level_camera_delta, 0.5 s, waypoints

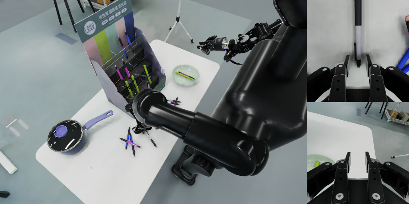R 299 653 862, -65 49 58, 52 -27 81, 30. L -45 844 365, 0 100 1, -82 1 -58, 32. Camera 860, 0 84 55, 100 0 0

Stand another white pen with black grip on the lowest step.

R500500500500500500501 L499504497499499501468
